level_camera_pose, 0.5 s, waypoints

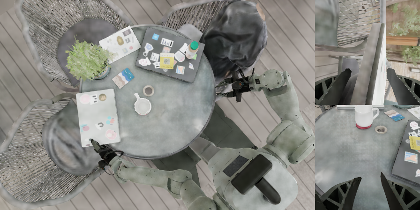R 300 1042 134, -73 67 -10, -14 0 99, 35. L -362 1218 -141, -73 30 61, -24 -95 18, 55. Camera 1230, 0 100 6, 100 0 0
R575760284427567490486500599035 L409805215427530561476405518055

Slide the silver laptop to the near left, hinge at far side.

R575760284427567490486500599036 L399804217423518561486402510054
